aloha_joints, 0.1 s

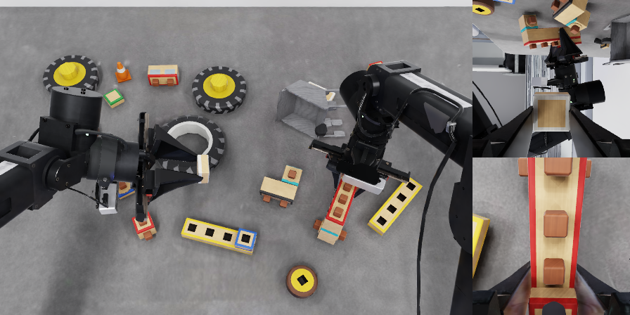R joints 13 124 93 -71 -8 -145, 346 -203 27, -23 9 -97, 41 91 -1, 31. L joints -16 86 53 -11 60 -139, 297 60 182, 10 -93 -35, 99 11 -1, 31. Camera -3 2 716, 51 0 -86, 1 -100 1
[-0.278, 1.506, 0.925, -0.198, 1.048, -2.422, 0.35, 0.221, 2.160, 1.626, -1.244, -0.133, -2.528, 0.36]

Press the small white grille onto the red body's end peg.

[-0.278, 1.506, 0.925, -0.198, 1.048, -2.422, 0.00, 0.221, 2.160, 1.626, -1.244, -0.133, -2.524, 0.00]
